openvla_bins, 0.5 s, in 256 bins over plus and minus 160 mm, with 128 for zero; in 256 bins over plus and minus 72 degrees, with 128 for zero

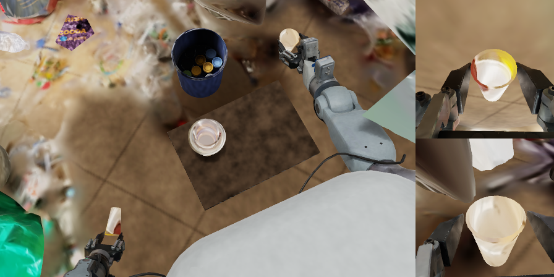R 246 -300 1242, -28 -73 63, 95 -30 7, 69. L -265 267 1152, 3 -24 97, -100 -6 1, 46. Camera 1207, 0 -26 -97

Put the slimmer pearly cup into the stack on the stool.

128 128 128 128 128 128 144 128 128 128 128 128 128 109
